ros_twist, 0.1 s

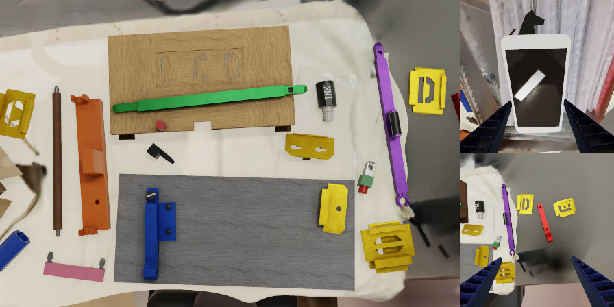R 329 -432 270, 42 0 -91, 0 -100 0, 103. L 295 555 104, 1 1 -100, 74 67 1, 78. Camera 304 1 749, 10 -3 -100, 0 -100 3

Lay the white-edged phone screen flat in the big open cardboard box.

right_twist: {linear: {x: 0.000, y: 0.000, z: 0.000}, angular: {x: 0.00, y: 0.00, z: 0.00}}
right_gripper: {position: 0.103}
left_twist: {linear: {x: 0.007, y: 0.001, z: 0.030}, angular: {x: 0.00, y: 0.00, z: 0.00}}
left_gripper: {position: 0.036}
